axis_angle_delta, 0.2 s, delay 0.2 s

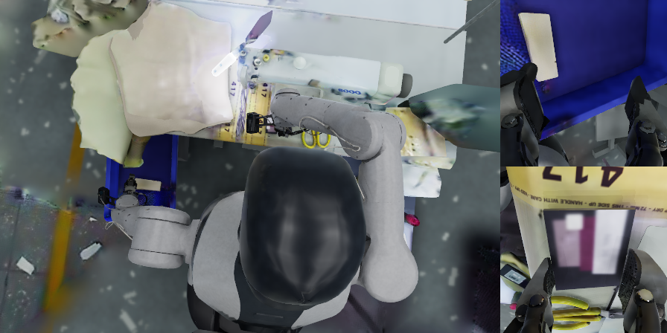R 379 -6 285, 0 2 -100, 99 14 0, 63. L 89 579 32, 42 30 -86, 90 -4 43, 71. Camera 121 60 1516, 7 2 -100, 14 -99 -1

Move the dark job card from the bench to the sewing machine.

right position: 0.0 -0.1 -0.8; rotation: -0.24 0.95 0.18 0.1; gripper: 5.2
left rotation: 0.46 0.88 0.11 0.1; gripper: 7.3
